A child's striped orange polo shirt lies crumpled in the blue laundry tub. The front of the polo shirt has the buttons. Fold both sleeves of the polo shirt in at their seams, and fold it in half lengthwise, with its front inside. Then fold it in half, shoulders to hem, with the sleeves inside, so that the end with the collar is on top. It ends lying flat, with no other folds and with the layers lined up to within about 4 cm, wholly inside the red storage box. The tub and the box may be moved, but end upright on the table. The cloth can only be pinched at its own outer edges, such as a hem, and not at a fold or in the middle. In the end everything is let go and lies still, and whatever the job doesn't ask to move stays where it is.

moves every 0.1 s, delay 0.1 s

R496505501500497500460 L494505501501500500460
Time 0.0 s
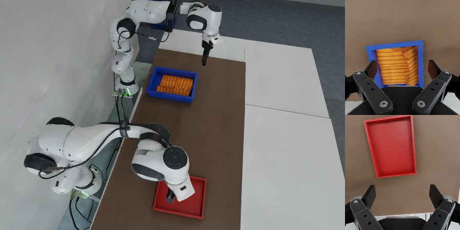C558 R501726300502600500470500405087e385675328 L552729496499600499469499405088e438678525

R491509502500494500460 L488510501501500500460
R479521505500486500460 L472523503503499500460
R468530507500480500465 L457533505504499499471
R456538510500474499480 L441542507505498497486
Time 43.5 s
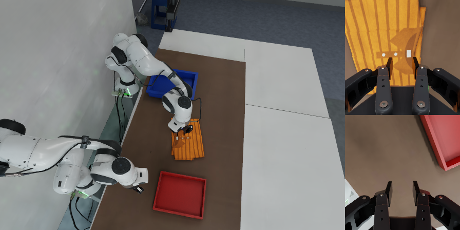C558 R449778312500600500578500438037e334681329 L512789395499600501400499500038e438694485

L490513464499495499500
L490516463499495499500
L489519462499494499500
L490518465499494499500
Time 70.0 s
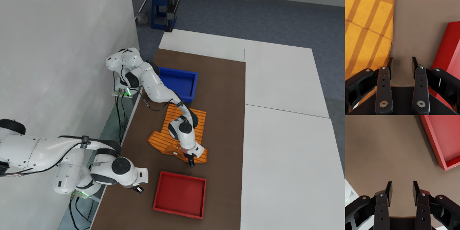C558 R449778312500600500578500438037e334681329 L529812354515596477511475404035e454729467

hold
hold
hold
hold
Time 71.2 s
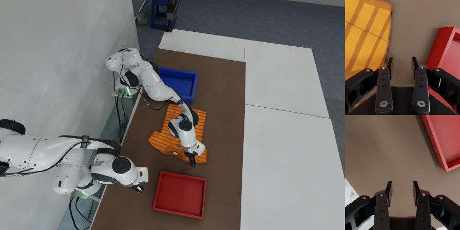C558 R449778314500600500579500439037e334681328 L531805353517595475516472405035e453726468

R504513580501493500500 L510480524496470509500
R504514588502493499500 L512489522494467510500
R504516589502493500500 L513493520493466511500
R504517589502493500500 L513494517492465511500
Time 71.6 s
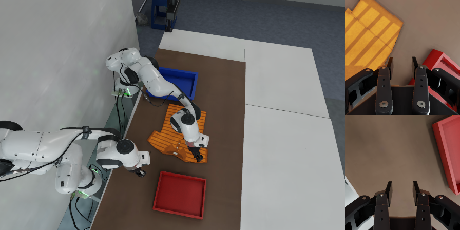C558 R450781335501600498583499445037e335680327 L538798358521595475545468417035e453722470

R505519589502493501500 L514493515491465511500
R507521590502493502500 L514491513490465511500
R508523591502493503500 L516490511489465511500
R510522592502493504500 L517489510489465511500
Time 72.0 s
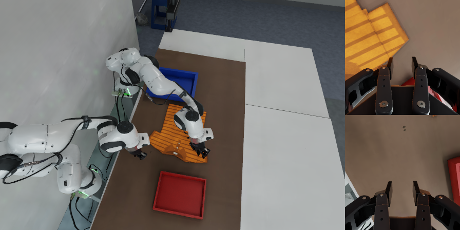C558 R449785360504600499588496452037e340678326 L545797363523594476575467442035e454722471

R511521591502493505500 L517490509489467510500
R511520590502493505500 L517491507489468510500
R510518575502495505500 L512494504491475508500
R509516561502496505500 L508496502492481507500
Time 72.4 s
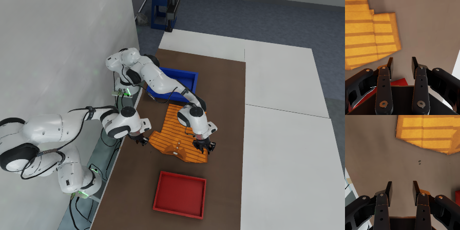C558 R451789383504600498591495460037e352675330 L551794367525594475592469475035e455722472

R507513541502498505500 L503499499495489506500
R506509527502500505500 L499501497496495504500
R504506518502501504500 L498502496497498504500
R503505515502501503500 L497503496498499503500
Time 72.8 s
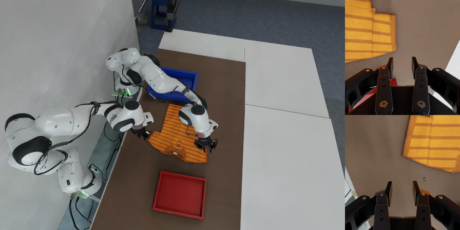C558 R452792392503600498593497462037e360674334 L553792368526593474595471488035e456722472

R502505514502501503500 L497503496498500503500
R501505514502501503500 L497503496498500503500
R501505513502501503500 L498502497
R501505510 L499502498
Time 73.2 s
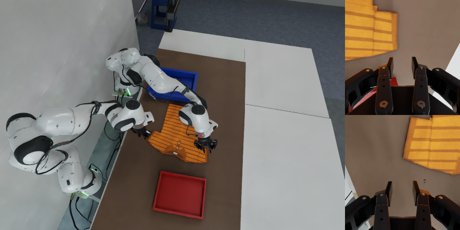C558 R452792393502600499592498462037e361674335 L553793367525593473595472489035e456722472

R501504506
R501502503
hold
R500498499
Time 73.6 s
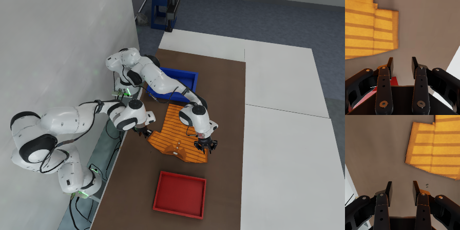C558 R453793396499600500592501461037e365673336 L553793366523593473596473489035e456723472

R499497498
R499498498
R499498498
R499498498
R499498498
R499498498
R499498498
R504500503500502499500 L500502505
R509502509500504499500 L500504509
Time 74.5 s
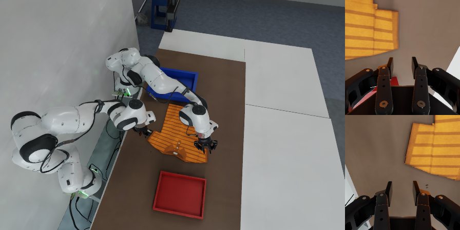C558 R453793396499600500592501461037e365673336 L553793367523593473596473489035e456723472

R517508519500507500500 L500509516500498500500
R526513528499509500500 L499514522
R528517528499508501500 L497512522499497500500
R529528526498507502500 L496515519
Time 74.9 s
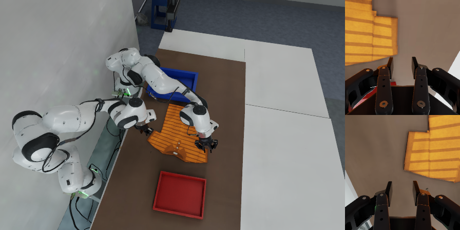C558 R455793401502600502589500454037e367674338 L554797370524594474596473490035e456723472

R529536521498506502500 L496518516
R523542513497503502500 L498522509
R517542507497501501500 L499523503
R512534503 L500518499
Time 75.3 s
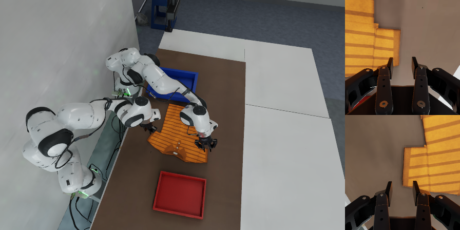C558 R461800407500600503586501448037e378675342 L555803374523594475596474491035e456722473

R510528501 L501517494
R508523500 L503516492
R508521499 L503515491
R507520499 L504513490
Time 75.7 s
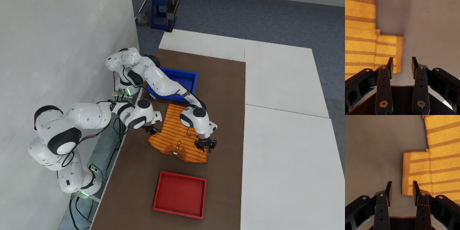C558 R462806408500600502585501448037e384676345 L555808374523594475596474491035e457723472

R507520498 L505511489
R506521498 L505510489
R506520498 L505509490
R505520497 L505508490
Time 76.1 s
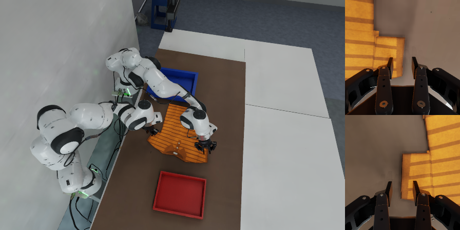C558 R462810408500600502585501448037e386677346 L556812373523594476596474491035e458726471

R505519497 L504507490497500499500
R505516497 L504505491497500499500
R505514497 L503503491497500499500
R505512497 L502501492
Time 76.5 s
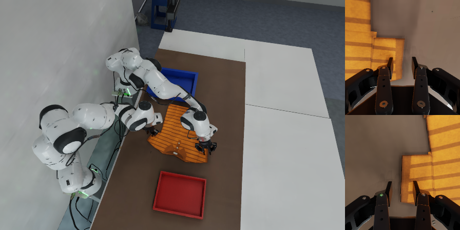C558 R462812408500600502585501448037e388677346 L556814373523594476596474491035e458728471

R505511497 L502500492
R505510497 L501500493
R505510497 L501500493
R504510498498499500463 L501501494498500500465
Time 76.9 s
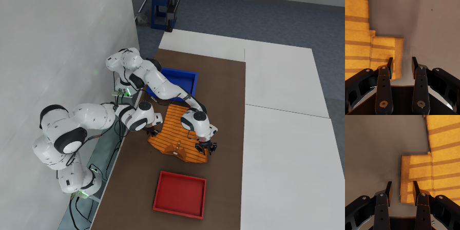C558 R463813408500600501585500448037e388677346 L557814372523594475596474491035e458729471

R503507500499499501463 L501501496499500500465
R502504501500500501463 L501501498499500500467
R502500502500500500478 L501500499500500499482
R502498502500500500488 L500500500500500499488
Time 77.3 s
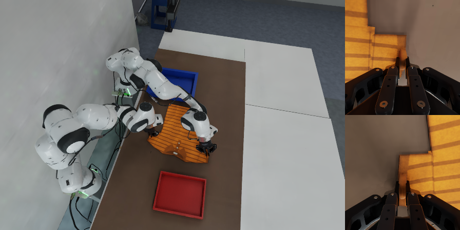C558 R463815407500600500586500448012e391678347 L557814371523593473596474492012e459730471

R502498501500500500488 L500499500500500500488
R500499500500500500488 L499499501501500500488
hold
hold
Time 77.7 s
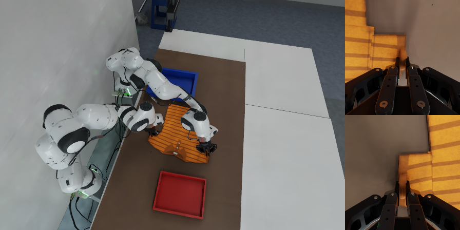C558 R464815407500600500586500448012e391678347 L557814371524593473596473492012e459730471

hold
hold
hold
hold
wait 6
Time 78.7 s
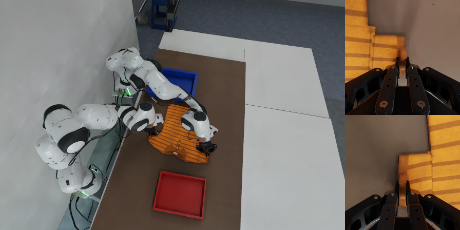C558 R464815407500600500586500448012e391678347 L557814371523593473596474491012e459730471

hold
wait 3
L499494501
L498489501
L495476502502501501490
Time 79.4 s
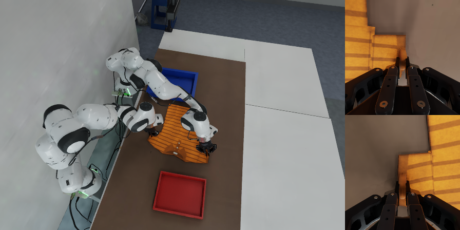C558 R463815407500600500586500448011e391678347 L557814371524593473596473491012e459730471

L491464504504503502490
L483455507506504504490
L477452510507506505490
L468458513509507506490
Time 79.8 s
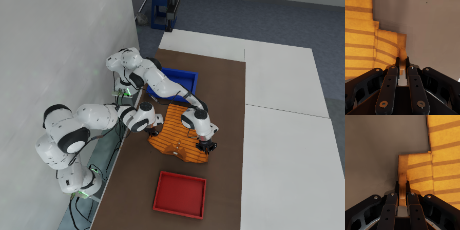C558 R463815407500600500586500448012e391678347 L554805371521595477596476488012e458727471

L462466516511508508490
L458481517512509509490
L457492517512510510490
L465500513510509508490
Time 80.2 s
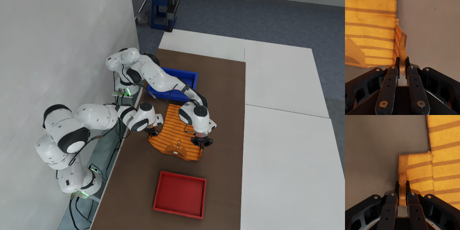C558 R463815407500600500586500448012e391678347 L543795376511599487597486481012e455720472

L473504510507507506490
L484503505504506504490
L491501503501505502490
L495500501500504501524
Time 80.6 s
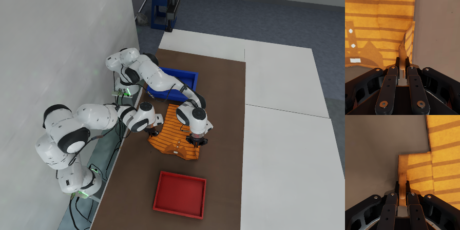C558 R463815407500600500586500448012e391678347 L536795378505600495597494476012e454719472

L496499501500504501524
L496499501500504501524
L496499501500504501513
L497499500499503501500
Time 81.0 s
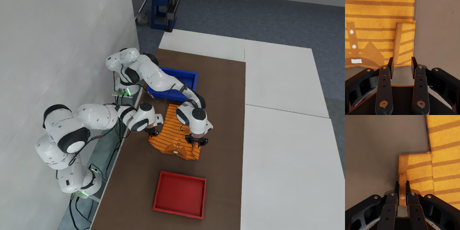C558 R463815407500600500586500448012e391678347 L536796379505600495597494475034e454719472

L497499500
L497499500
L497500500
L497500500
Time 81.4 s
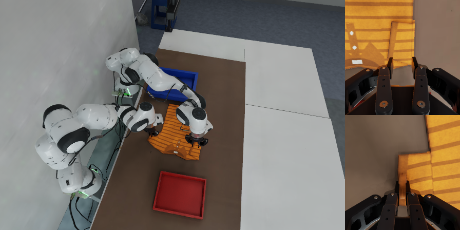C558 R463815407500600500586500448012e391678347 L536795379505600495596494473035e454719472

L497501500
L498501500
hold
R501494500 L500496499
